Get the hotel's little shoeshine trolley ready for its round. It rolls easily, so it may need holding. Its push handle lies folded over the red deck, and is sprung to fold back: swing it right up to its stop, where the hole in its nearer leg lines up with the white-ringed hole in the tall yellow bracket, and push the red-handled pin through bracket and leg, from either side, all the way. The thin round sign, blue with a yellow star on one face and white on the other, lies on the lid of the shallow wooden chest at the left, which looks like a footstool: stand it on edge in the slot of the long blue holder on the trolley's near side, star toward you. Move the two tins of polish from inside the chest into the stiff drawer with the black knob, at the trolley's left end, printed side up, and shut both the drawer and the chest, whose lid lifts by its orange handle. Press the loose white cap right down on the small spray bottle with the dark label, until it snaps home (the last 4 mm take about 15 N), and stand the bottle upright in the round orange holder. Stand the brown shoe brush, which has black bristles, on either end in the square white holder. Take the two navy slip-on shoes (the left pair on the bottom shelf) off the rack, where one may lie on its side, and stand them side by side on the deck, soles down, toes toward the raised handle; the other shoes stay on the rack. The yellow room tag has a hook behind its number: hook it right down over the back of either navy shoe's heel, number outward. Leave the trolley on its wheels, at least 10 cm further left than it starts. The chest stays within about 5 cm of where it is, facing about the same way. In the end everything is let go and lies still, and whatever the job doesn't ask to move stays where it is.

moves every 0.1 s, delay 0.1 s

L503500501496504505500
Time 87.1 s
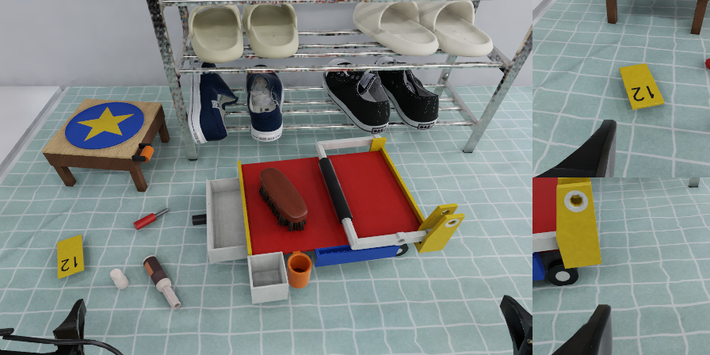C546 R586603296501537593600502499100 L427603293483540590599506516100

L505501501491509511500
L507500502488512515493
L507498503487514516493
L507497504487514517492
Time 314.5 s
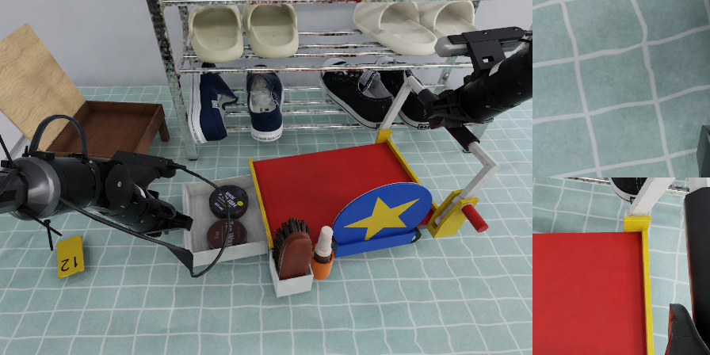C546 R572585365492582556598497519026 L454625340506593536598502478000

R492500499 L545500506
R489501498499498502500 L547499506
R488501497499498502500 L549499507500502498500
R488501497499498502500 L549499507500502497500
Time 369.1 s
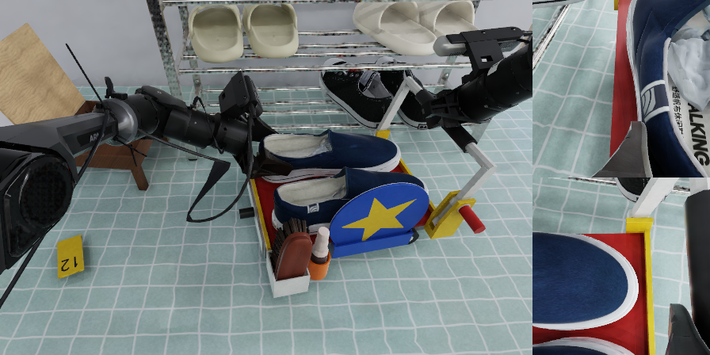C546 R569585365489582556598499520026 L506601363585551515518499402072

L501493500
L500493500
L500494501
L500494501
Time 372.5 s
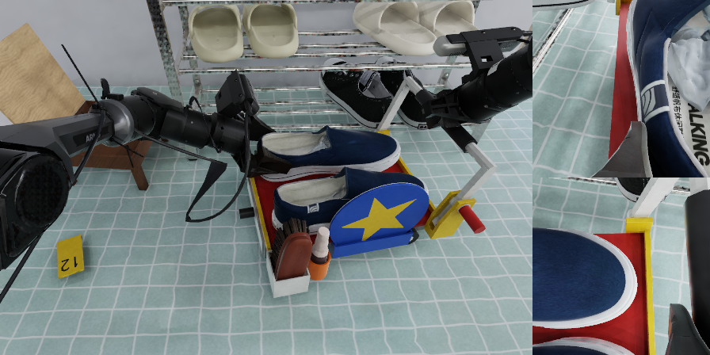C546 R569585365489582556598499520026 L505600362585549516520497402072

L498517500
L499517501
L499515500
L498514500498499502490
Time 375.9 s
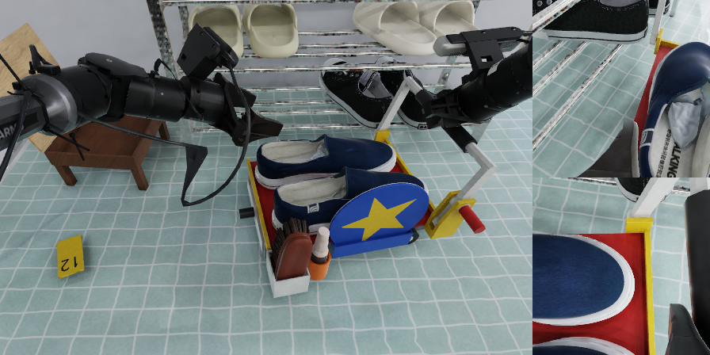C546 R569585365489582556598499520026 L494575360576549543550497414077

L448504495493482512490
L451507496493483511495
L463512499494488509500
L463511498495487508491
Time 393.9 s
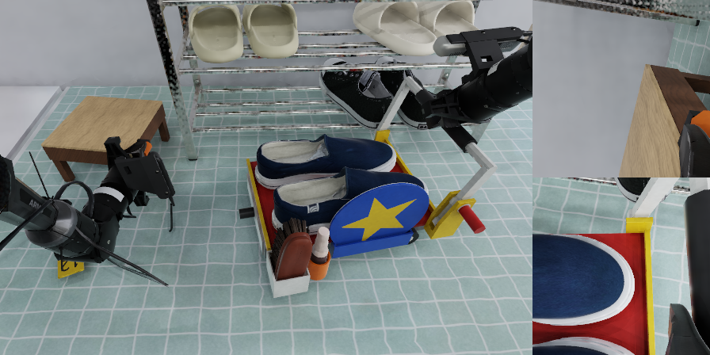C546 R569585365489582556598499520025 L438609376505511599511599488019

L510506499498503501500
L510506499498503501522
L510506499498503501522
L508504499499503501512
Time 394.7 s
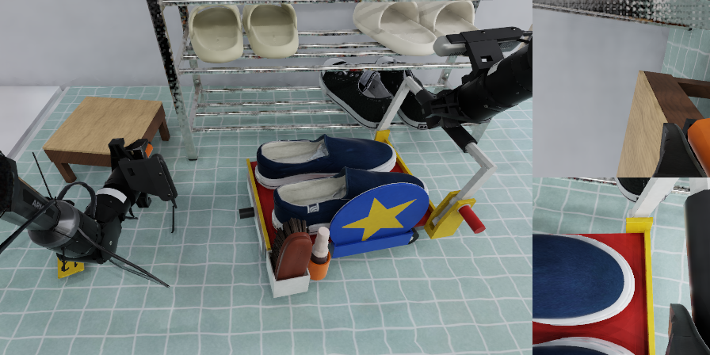C546 R569585365489582556598499520025 L440611376507513599510599487039

L505502499
L505502499
L505502499
L505502499
L505502499
L504501499
L503501499
L502501500
hold
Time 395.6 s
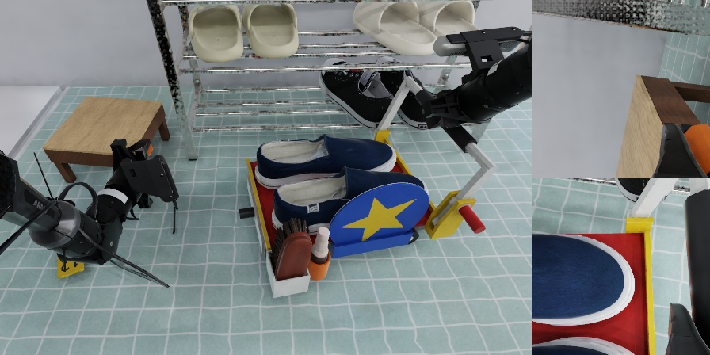C546 R569585365489582556598499520025 L440611376508513599510599486039

hold
hold
hold
L499498487498500500500
L498497474497500500500
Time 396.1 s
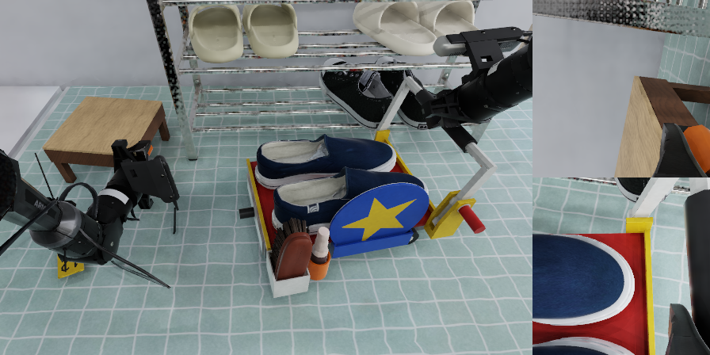C546 R569585365489582556598499520025 L441612375508514599510598485039

L494494463494498497500
L490491460492495495500
L485491465492490490509
L480495470493486485509
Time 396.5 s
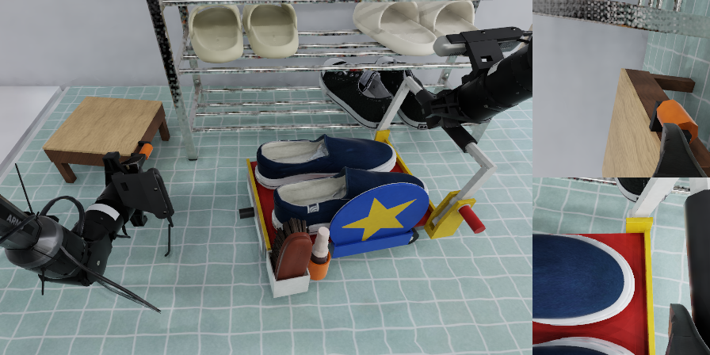C546 R569585365489582556598499520025 L440610362507522597513597477044

L476497474494483482511
L476497475494482481508
L477497476494482480510
L477497475494481480507
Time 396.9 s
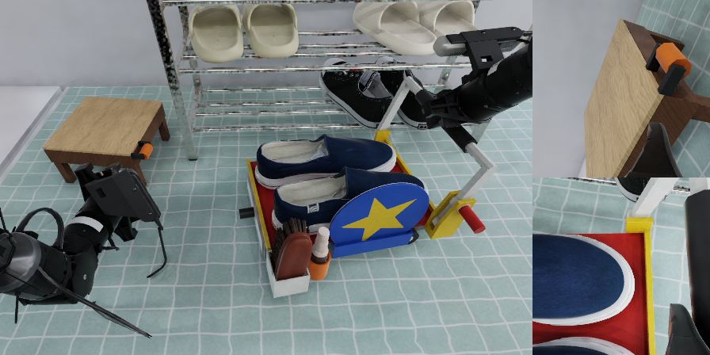C546 R569585365489582556598499520025 L433609354493528596535590476058

L478498475494481480507
L478498474494482480505
L478499474494482480500
L478499474494482480500
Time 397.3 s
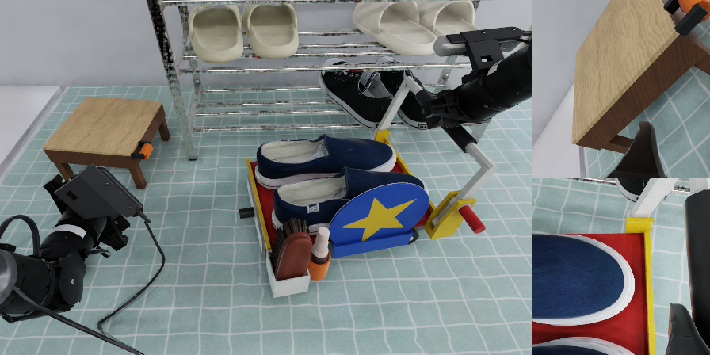C546 R569585365489582556598499520025 L427608346482536591556580479065

L479502474495481480500
L481504474495481480500
L486508475496482479500
L490510476497482478500
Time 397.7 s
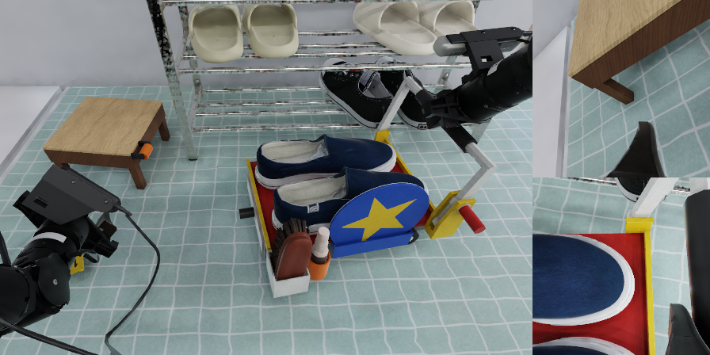C546 R569585365489582556598499520025 L421608338473546585574566488065

L494513477498483478500
L496513478499483478500
L496514479499483478500
L497514479499483478500
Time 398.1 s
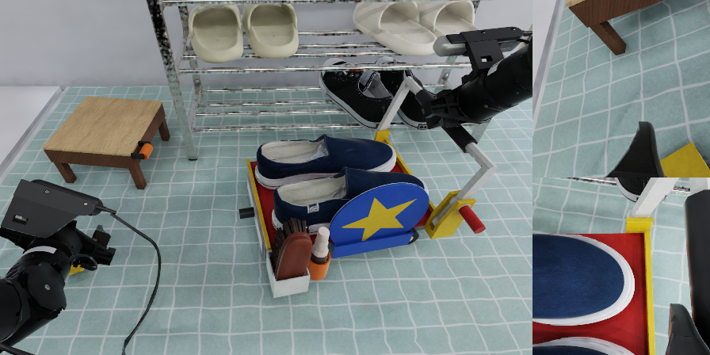C546 R569585365489582556598499520025 L420612331469554578588548502065

L498514479499483478500
L498514478500483478500
L498514479500483478500
L498512480499484480500
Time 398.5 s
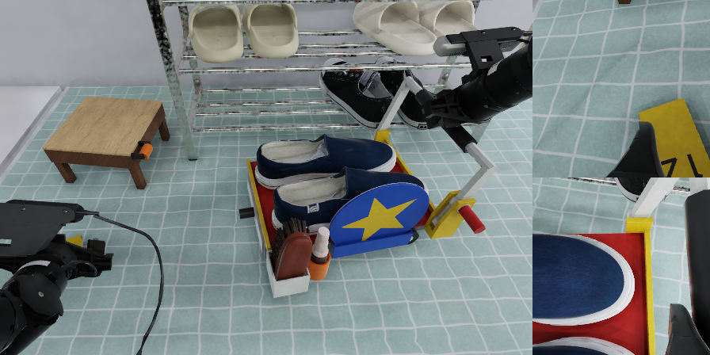C546 R569585365489582556598499520025 L419617325468561572594528518065

L498509485499488485500
L498508487499490487500
L498507488500490488500
L499506489500491489500
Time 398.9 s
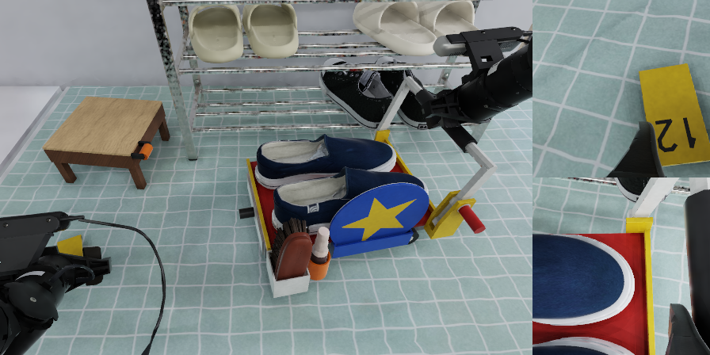C546 R569585365489582556598499520025 L419619321469566568595515529065

L499506490500491490500
L498505491500493491500
L498505491500493491500
L498505491500493491500
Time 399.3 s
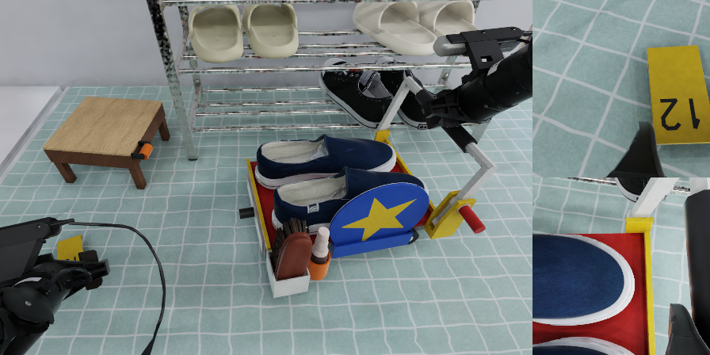C546 R569585365489582556598499520025 L418621318470569566593506536065

L500503493500495493500
L500502496500497496500
L500501497500498497500
L500500498
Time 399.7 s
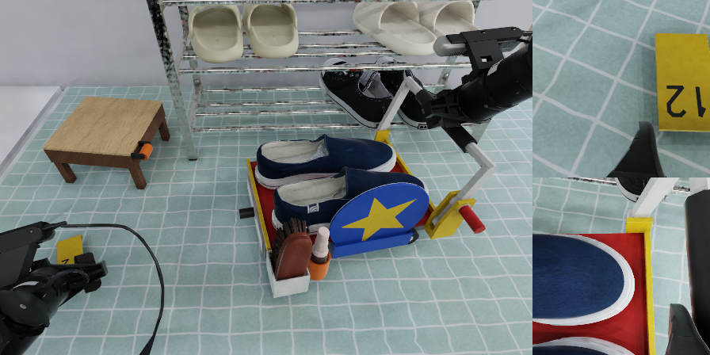C546 R569585365489582556598499520025 L418622317470570565592503539065

L500500498
L500500498
hold
hold
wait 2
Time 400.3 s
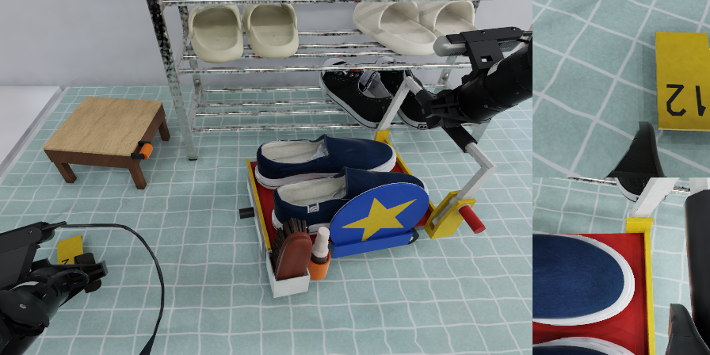C546 R569585365489582556598499520025 L419622317471571565592502539065

hold
hold
hold
hold
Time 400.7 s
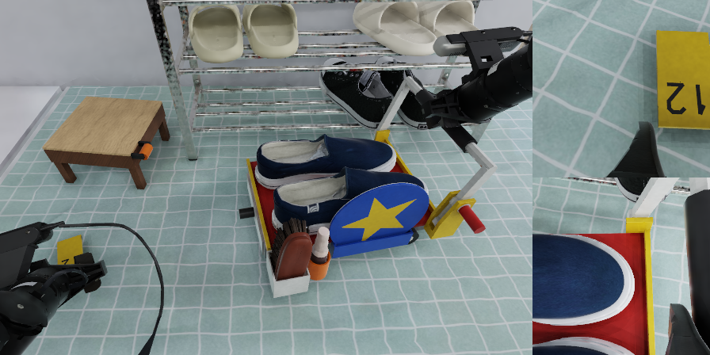C546 R569585365489582556598499520025 L418622316471571564592501540065

hold
L496507506
L493512511
L494511511
L495508514
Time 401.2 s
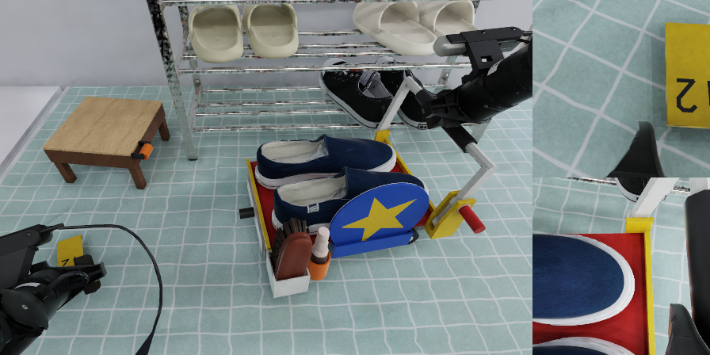C546 R569585365489582556598499520025 L417626317471573563591500541065

L494506516
L494505517503500500500
L495503516503500500500
L496503515503501501500
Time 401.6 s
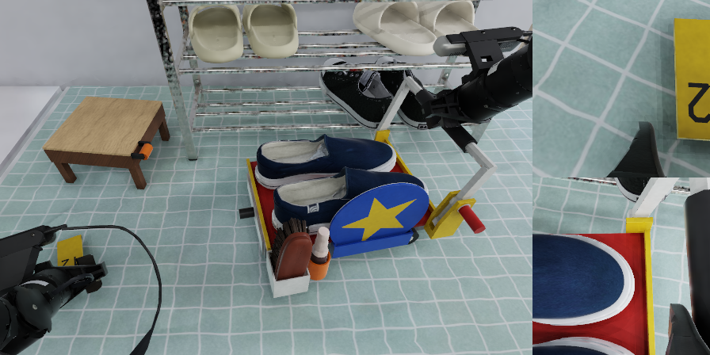C546 R569585365489582556598499520025 L416629319472573562591500542065

L496503514503501501500
L496502514503501501500
L497501514503501501500
L498500513503501501500
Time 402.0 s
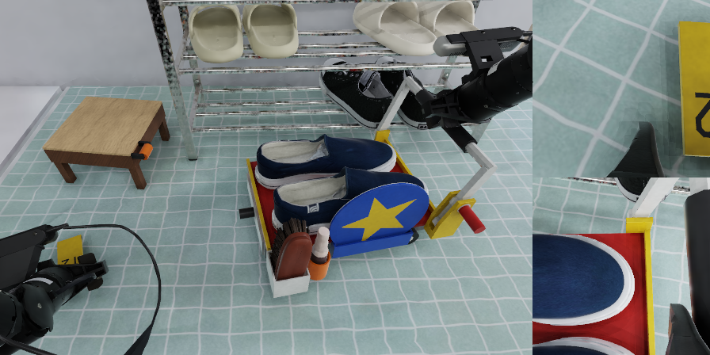C546 R569585365489582556598499520025 L415631321472573562591500542065

L498499511
L498498509
L499497509
L499497508502501501460
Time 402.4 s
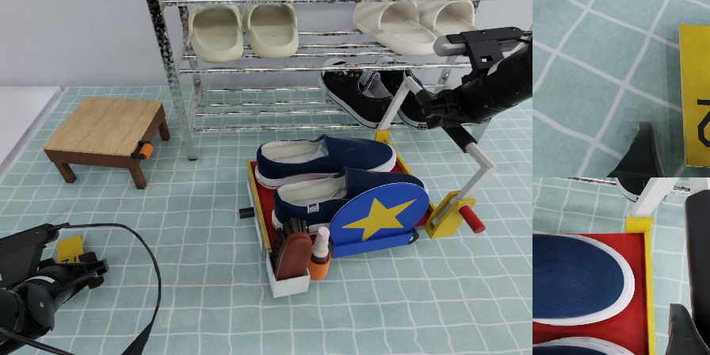C546 R569585365489582556598499520025 L414631322472573563591500541065

L499497508502501501460
L499497508502501501460
L499498508502501501462
L500498508502501501462
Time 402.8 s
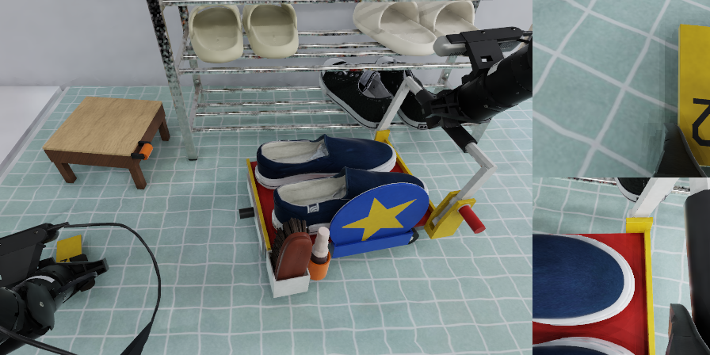C546 R569585365489582556598499520025 L414631322472572563591500541040

L500498507502501501462
L500497507
L499498507
L500498507
L500498507
L500497507
L500497507
L500498507
L499498507
L499498507
L500498507
L500497507
L500498507
L500498507
L499488507
L499479507
L500470507
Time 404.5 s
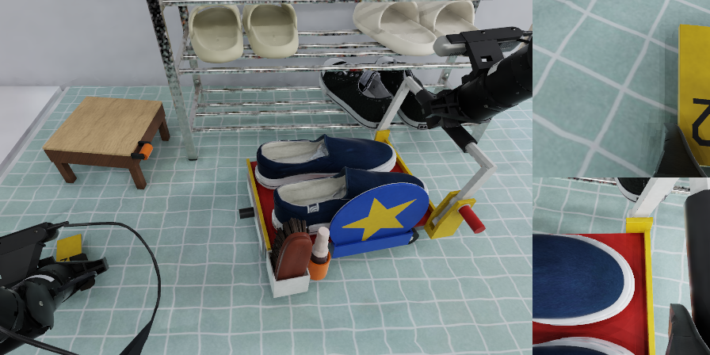C546 R569585365489582556598499520025 L414629323472572563591499541040

L500467506
L506470507502500497490
L512473508504499493490
L521479509506498486490
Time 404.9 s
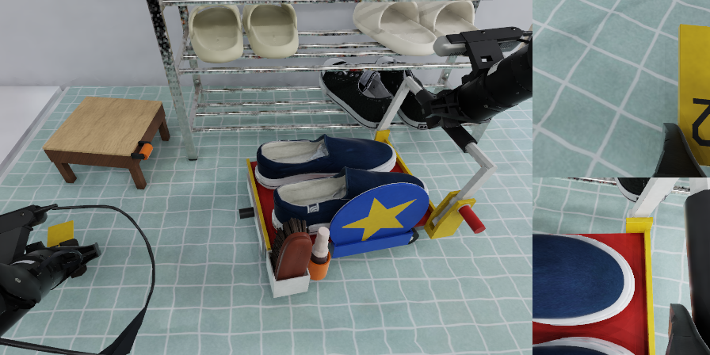C546 R569585365489582556598499520025 L415620323473572564591496542040

L529482510507498481490
L533485509506498478490
L534485508505497477490
L533485506503496477490
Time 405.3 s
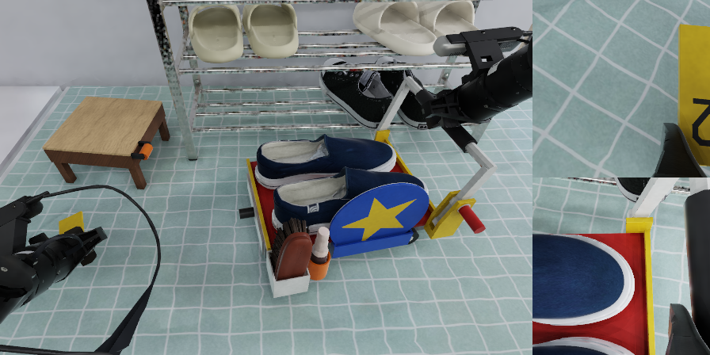C546 R569585365489582556598499520025 L425616325489573567583470547040

L532486504502495477490
L531486505500494477490
L530486508498493478490
L529485512497492478490
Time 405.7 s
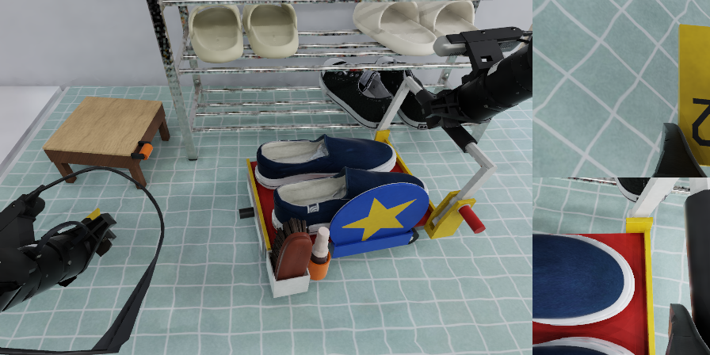C546 R569585365489582556598499520025 L434613325501575567570452552040

L529485515496492479490
L529485515495493480490
L530486515493494479490
L531487514492494479490
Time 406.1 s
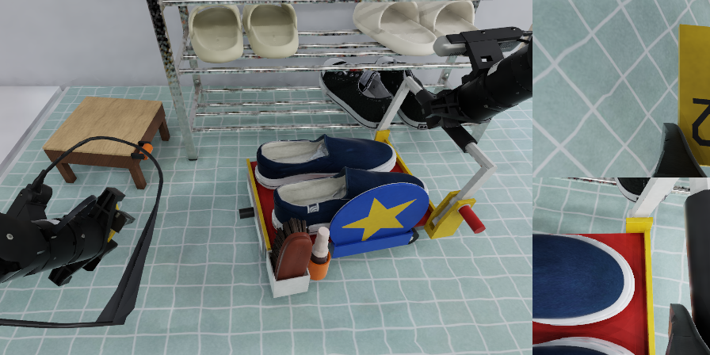C546 R569585365489582556598499520025 L442608329513576563551440562040

L532486513492494479490
L534485511491494478490
L535484510490494478490
L536483509489495479490
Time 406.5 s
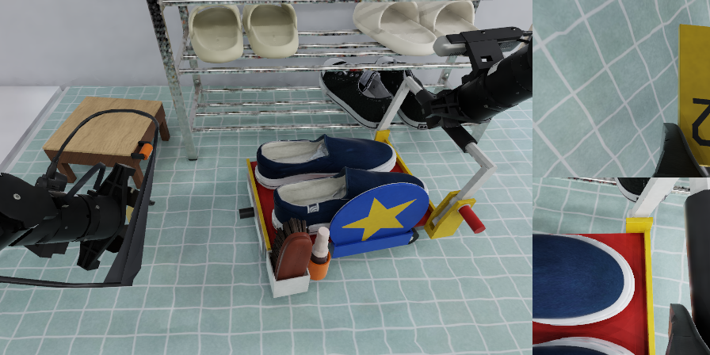C546 R569585365489582556598499520025 L452604332527577557531437571040

L537482508489495479490
L537481506488495479490
L538480505487495479490
L538478503486496480490
